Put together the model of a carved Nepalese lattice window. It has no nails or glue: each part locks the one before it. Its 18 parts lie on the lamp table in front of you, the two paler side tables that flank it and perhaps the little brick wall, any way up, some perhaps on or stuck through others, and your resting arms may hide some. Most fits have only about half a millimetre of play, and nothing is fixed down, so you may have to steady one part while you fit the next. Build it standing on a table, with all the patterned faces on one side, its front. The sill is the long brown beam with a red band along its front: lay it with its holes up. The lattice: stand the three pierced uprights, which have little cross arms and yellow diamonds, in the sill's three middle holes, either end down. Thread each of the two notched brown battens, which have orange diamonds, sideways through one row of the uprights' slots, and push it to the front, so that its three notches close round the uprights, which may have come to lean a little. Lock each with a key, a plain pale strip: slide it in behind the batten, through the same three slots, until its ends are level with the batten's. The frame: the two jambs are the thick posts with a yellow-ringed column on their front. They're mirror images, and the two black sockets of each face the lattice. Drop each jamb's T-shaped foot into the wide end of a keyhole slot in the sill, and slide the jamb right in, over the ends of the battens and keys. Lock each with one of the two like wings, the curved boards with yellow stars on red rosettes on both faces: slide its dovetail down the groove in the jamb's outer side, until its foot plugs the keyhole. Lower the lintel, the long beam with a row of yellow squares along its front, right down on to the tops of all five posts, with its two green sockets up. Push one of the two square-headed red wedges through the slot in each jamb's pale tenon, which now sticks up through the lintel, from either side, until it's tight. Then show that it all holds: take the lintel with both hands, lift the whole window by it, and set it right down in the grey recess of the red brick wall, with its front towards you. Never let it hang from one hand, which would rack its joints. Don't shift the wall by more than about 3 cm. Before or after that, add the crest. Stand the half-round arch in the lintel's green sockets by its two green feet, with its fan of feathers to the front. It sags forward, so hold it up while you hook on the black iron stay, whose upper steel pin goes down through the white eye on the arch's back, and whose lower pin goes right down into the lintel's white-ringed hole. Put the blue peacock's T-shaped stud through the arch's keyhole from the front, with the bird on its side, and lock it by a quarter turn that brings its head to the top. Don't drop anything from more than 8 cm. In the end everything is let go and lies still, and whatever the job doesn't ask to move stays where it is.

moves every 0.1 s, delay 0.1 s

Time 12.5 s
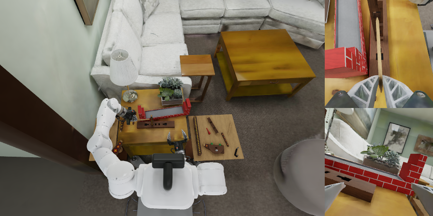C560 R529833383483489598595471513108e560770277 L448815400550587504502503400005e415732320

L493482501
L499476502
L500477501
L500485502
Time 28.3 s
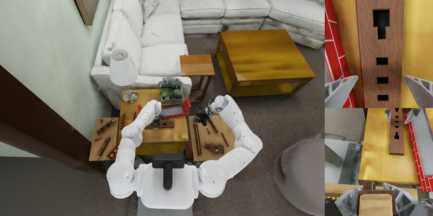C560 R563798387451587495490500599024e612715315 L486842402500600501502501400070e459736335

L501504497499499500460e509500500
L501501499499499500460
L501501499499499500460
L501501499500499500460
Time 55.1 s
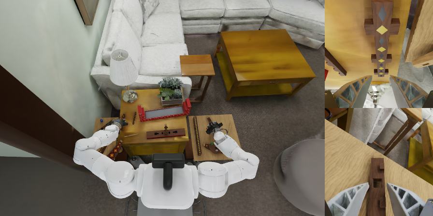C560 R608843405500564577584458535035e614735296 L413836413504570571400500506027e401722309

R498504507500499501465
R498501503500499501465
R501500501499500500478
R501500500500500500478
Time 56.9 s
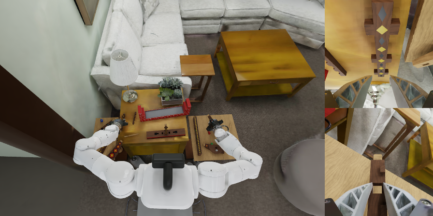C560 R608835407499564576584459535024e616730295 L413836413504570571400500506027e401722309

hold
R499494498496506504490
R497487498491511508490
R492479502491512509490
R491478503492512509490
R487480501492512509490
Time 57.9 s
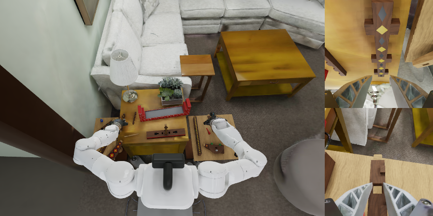C560 R601826403504584555599488511024e618726297 L413836413504570571400500506027e401722309

R471488497491511510490
R469488498492511510490
R467489496491512510490
R465491495491512510490
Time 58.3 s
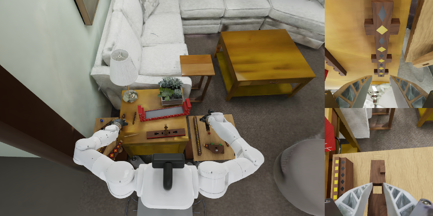C560 R591821400501591542600502493024e615728300 L413836413504570571400500506027e401722309

R463491496491511510490
R463493494490511510490
R463492495491512510490
R463493495491512510490
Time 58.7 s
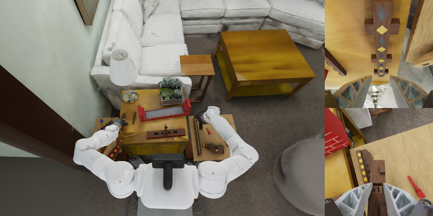C560 R577819397495596528596513474024e611731306 L413836413504570571400500506027e401722309

R462494495491512510490
R462495495491512510490
R462496494490512510490
R463497494490512510490
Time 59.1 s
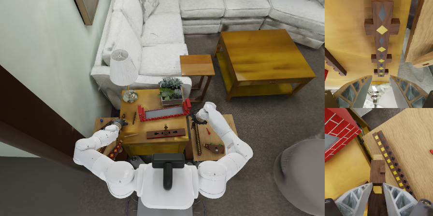C560 R563817393485598516586521454024e606734311 L413836413504570571400500506027e401722309

R463497494491512510490
R464498493491512510490
R465499493490512510490
R466500493490512510490
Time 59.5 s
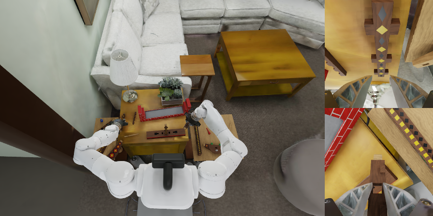C560 R549817390473596506573524436024e601736315 L413836413504570571400500506027e401722309

R466501493490512509490e489504507
R468502492490512509490e489505505
R470502493490512509490
R473503494490512510490
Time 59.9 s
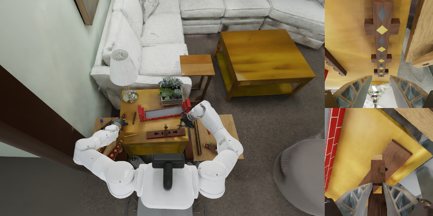C560 R537817387461592498556523420024e597739317 L413836413504570571400500506027e401722309

R474505493489512510490
R478506494489513510490
R480506494490513510490e486518493
R485507495490513510490e484520491
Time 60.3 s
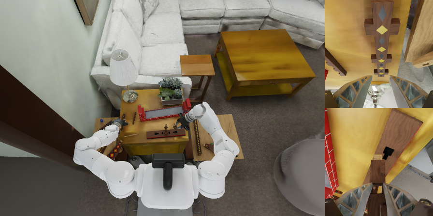C560 R528818385447585494537517409024e593743317 L413836413504570571400500506027e401722309

R484510492488512510490
R485510492488512510490
R487507495489512510490
R487507496493509507490e482517492
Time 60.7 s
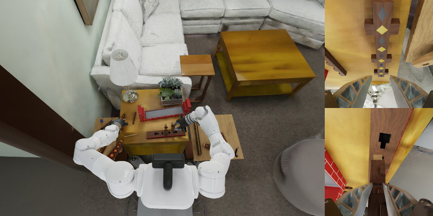C560 R522820384434575493518506402024e588748314 L413836413504570571400500506027e401722309

R487507497496505503490e480517492
R482505494497502503490
R486504496497501503490
R492503499498502502490
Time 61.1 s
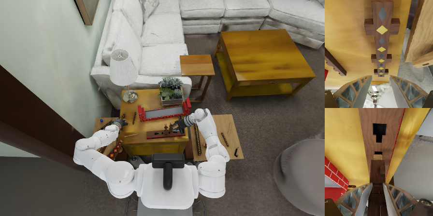C560 R518822382430571493511501401024e583753312 L413836413504570571400500506027e401722309

R493501500e490507497
R493501499499502501490e490507496
R492503498
R496506498
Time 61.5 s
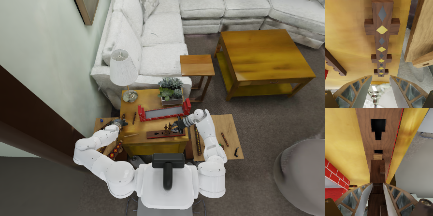C560 R516823382429570494509500400024e580755311 L413836413504570571400500506027e401722309

R498504500
R498502500
hold
hold
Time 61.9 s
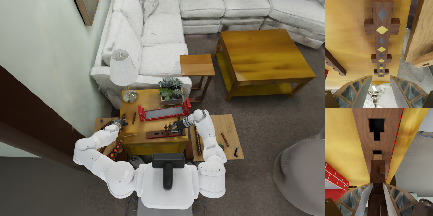C560 R516824382429570494509499400024e579755311 L413836413504570571400500506027e401722309

hold
R501500501501499501490
R503500502
R502502502
R501503502
R500504501
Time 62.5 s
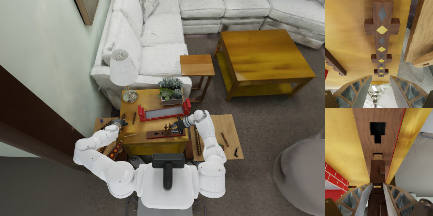C560 R516825382428569493510500400024e579755312 L413836413504570571400500506027e401722309

R499503501
R499503501e492502501
R499504500e492502502
R498505500
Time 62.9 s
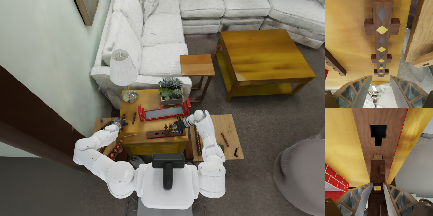C560 R517827383429570494510501400024e578755312 L413836413504570571400500506027e401722309

R499504499
R499504500
R499505500
R499505500
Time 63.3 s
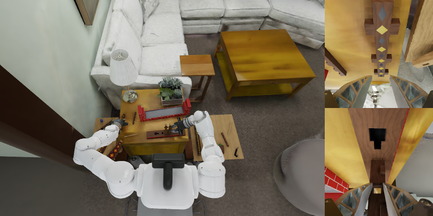C560 R517829383428569494509500400024e577755312 L413836413504570571400500506027e401722309

R499503500
hold
R500500500
hold
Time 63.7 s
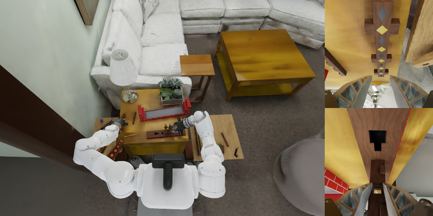C560 R516829383428569494509500400024e576755313 L413836413504570571400500506027e401723310

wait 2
R500500500500500500514 L500505506
R500500500500500500508 L500511513
R500500500500500500505 L501513513
L500512511499501500500
R505495501 L500511509
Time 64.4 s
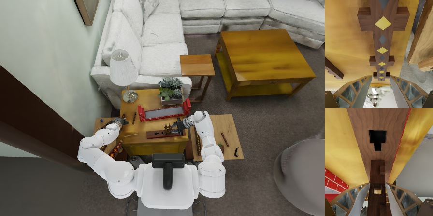C560 R516829383428569494509500400031e576755313 L413839417505570571400500507027e405726313

R511490501 L499509510
R520483503 L500506505500499500474
R523481503 L500502501500499500474
R522483503 L499501500500500500487
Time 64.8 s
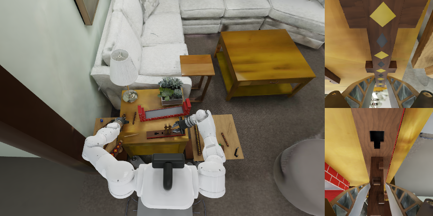C560 R521824383428569493510500400031e579754312 L413842420505571571400500507014e408729315

R513491502 L500496500500500500487
R506498501 L500492500500500500487
L500487501
L498487501
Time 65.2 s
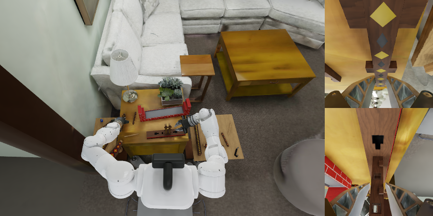C560 R525821384428569493510501400031e582754312 L414840420505571570400500507014e407728315

L499488501
L499491500
L500492500
L499494500
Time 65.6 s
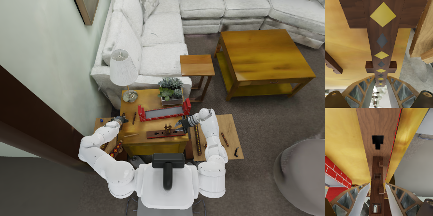C560 R525821384428569494510501400031e582754312 L414836420505571571400501507014e405725314

L499494500
L499494500
L499494500
L499496500
